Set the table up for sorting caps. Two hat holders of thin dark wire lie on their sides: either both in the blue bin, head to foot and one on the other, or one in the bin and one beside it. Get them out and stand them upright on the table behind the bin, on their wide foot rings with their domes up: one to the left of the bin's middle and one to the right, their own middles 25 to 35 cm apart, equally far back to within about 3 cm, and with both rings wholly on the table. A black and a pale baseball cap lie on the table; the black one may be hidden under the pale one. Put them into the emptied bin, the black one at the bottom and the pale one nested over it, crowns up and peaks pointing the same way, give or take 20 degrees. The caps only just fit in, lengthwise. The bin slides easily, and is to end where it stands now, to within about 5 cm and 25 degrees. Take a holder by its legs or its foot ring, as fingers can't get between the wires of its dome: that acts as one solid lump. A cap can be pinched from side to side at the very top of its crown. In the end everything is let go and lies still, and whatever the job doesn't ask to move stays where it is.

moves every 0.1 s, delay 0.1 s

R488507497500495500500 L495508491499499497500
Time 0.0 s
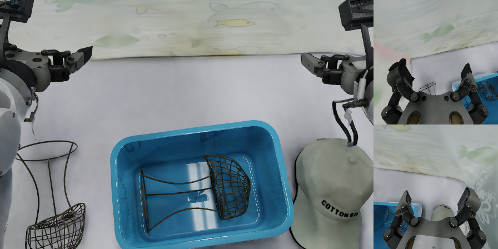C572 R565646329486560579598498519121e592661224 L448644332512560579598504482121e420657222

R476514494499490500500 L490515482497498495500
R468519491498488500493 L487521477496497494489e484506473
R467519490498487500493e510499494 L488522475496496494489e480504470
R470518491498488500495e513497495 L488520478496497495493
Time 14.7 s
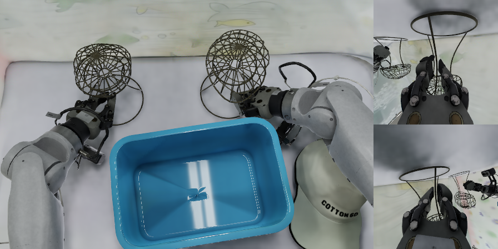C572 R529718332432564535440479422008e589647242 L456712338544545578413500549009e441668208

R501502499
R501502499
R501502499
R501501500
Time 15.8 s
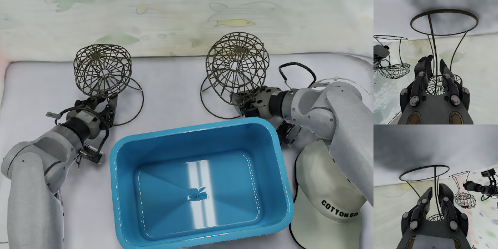C572 R529718332432564536440480422024e589647242 L456711338544544578413501549025e441668208

R500500499500500500507 L500502499499500500506
hold
hold
hold
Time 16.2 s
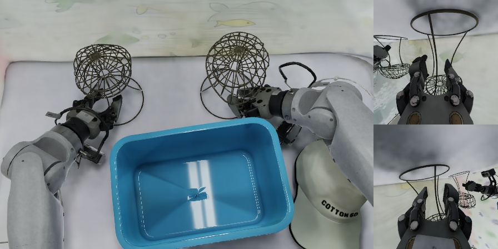C572 R529718332432564536440480422040e590647242 L456711338544544578413501549040e441668208

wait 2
R510491495 L495495491
R520481490 L489489482
R518485496502496498500 L479486480501502500500
R509493502505491495500 L473487481501504500500
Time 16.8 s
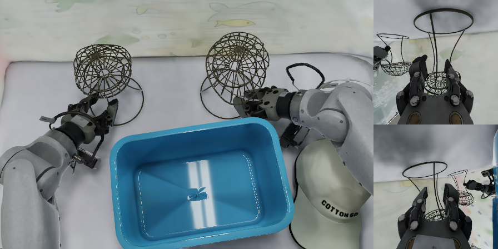C572 R534714329432565535441480421040e595647240 L454708334546544577414501550040e440669204

R501496504504494497500 L479492489e474499490
R499498504504492495500 L486487489500501501500e476499487
R500501502505486491500 L491479482500503501500
R501498503507485490500 L496474482500500501500
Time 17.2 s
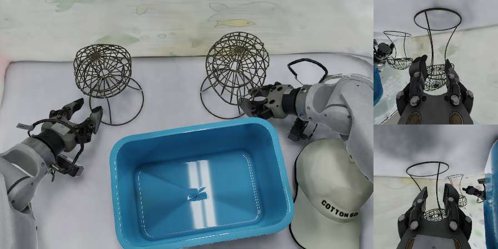C572 R536714330433568530451489413040e595644242 L447703328548544576415501553040e433669199

R502497502507485490500 L504475483500496500500
R505499498506485489500 L507485490e493500483
R506499498506485488500 L503496495e484497491
R507499497506484488500 L500503497
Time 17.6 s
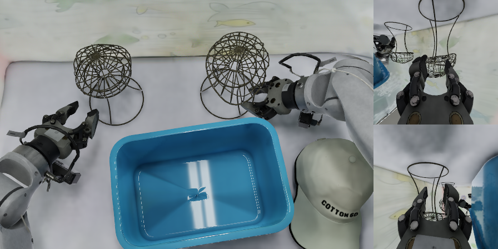C572 R538714330439576522471504404040e592640247 L447694323546544577414501550040e432669193

R507500496506484489500 L502501499
R508500496506485489500
R509501495505485488500e503483508
R510500494505484488500e503481509 Le490498499
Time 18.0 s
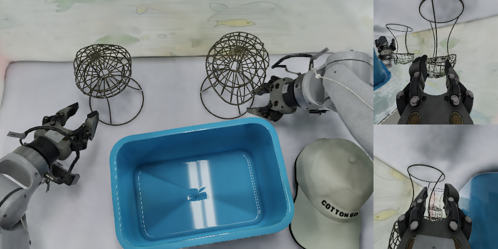C572 R541714328448584516494515401040e592636249 L447695323546544577414501551040e430669192

R513501494505484487500 Le489497498
R513501493504484488500 L500501498
R511500492503484488500
R512499492503484488500
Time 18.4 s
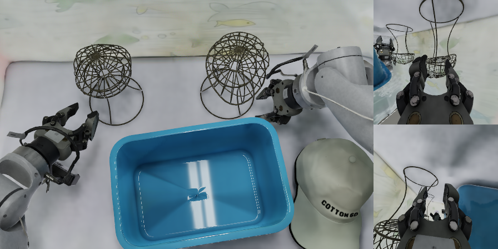C572 R546715326460591511520520404040e593629252 L447695323546544577414501551040e428668192

R511497491502484489500e501478508
R513496489501484488500e501475508
R516494490502483487500
R513491488501483488500 Le493498500
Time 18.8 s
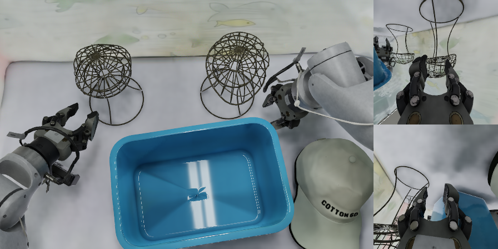C572 R551714322474596506545518412040e593622254 L447695323546544577414501551040e427668192

R514490486500483488500 Le492498500
R515486484499483489500e503470505
R516483482499484489500e503465504
R519478482499483488500
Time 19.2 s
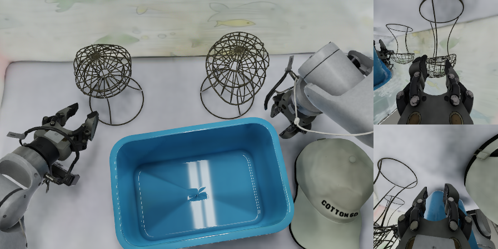C572 R556710316489599501567508426040e595613255 L447695323546544577414501551040e426668191

R518476479498483489500
R519474479498485490500
R519473479498486491500
R515478484498489493500
